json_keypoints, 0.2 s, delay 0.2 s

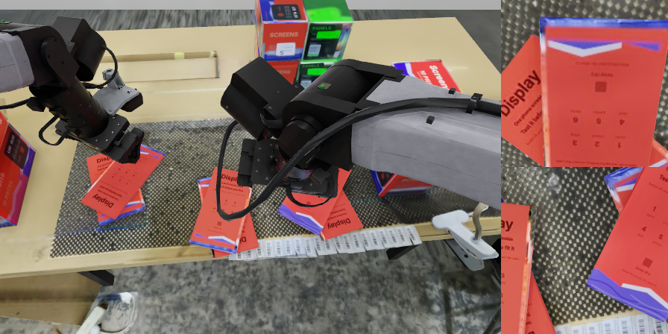R 299 -64 135, 34 -2 -94, -16 -99 -4, 94. L 397 246 89, 15 -3 -99, -45 -89 -4, 94. Camera 52 5 555, 54 -3 -84, -3 -100 2
{"right": {"points": [257.5, -62.2, 247.7, 307.9, -7.9, 137.5, 289.8, -120.3, 132.7]}, "left": {"points": [378.6, 249.9, 207.0, 371.4, 195.3, 86.2, 422.5, 297.0, 90.9]}}

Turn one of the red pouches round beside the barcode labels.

{"right": {"points": [308.9, 18.4, 203.5, 360.9, 75.5, 95.4, 334.0, -34.7, 84.3]}, "left": {"points": [377.8, 248.7, 207.0, 369.4, 194.5, 86.0, 421.1, 296.0, 90.7]}}
